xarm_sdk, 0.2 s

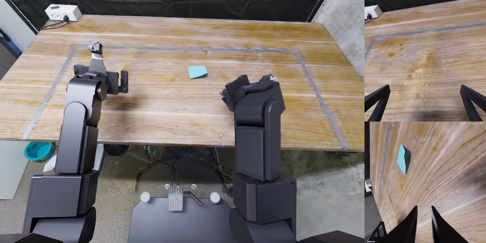R 548 -112 86, 63 33 -70, -54 -47 -70, 19. L 617 266 95, 85 8 -51, 0 -99 -15, 99. Base. Camera 217 27 492, 49 -1 -87, 1 -100 2
right.set_servo_cartesian([548.1, -111.8, 86.2, -135.1, -6.6, -55.4])
right.set_gripper_position(164)
left.set_servo_cartesian([617.0, 266.4, 94.9, -163.9, -57.7, -13.6])
left.set_gripper_position(843)
base.move(0.0, 0.0, 0.0)

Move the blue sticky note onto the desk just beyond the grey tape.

right.set_servo_cartesian([548.0, -111.5, 85.9, -135.2, -6.6, -55.4])
right.set_gripper_position(170)
left.set_servo_cartesian([617.0, 266.3, 94.8, -164.0, -57.6, -13.6])
base.move(9.7, 0.0, 0.0)
